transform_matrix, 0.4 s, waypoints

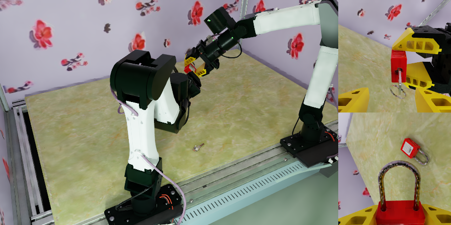R 344 -38 189, 44 56 -70, -43 -55 -72, 38. L 285 19 182, 79 -62 -1, -44 -58 69, 45. Camera -492 481 693, 72 -37 -58, -46 -89 0
right matrix: 0.789 -0.426 0.442 0.344 -0.614 -0.552 0.564 -0.038 0.004 -0.717 -0.697 0.189; gripper: 0.038
left matrix: 0.431 -0.442 0.787 0.285 0.533 -0.579 -0.617 0.019 0.728 0.686 -0.014 0.182; gripper: 0.045

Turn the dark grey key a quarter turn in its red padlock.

right matrix: 0.787 -0.427 0.446 0.344 -0.617 -0.551 0.562 -0.037 0.006 -0.717 -0.697 0.190; gripper: 0.000
left matrix: 0.432 -0.449 0.782 0.284 0.540 -0.565 -0.624 0.018 0.722 0.692 -0.002 0.185
